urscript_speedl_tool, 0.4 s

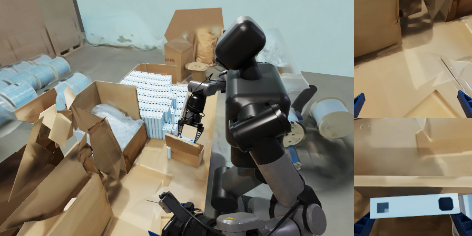R 57 740 797, -24 85 -47, -90 0 44, 84. L -50 670 328, -65 57 50, 60 -1 80, 101. Camera 909, 0 60 80, 100 0 0

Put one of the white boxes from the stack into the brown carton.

speedl(in_tool([-0.026, -0.001, 0.044, 0.00, 0.00, 0.01]), a=5) # right
rq_move(147) # right
speedl(in_tool([0.000, 0.000, 0.000, 0.00, 0.00, 0.00]), a=5) # left
rq_move(0) # left
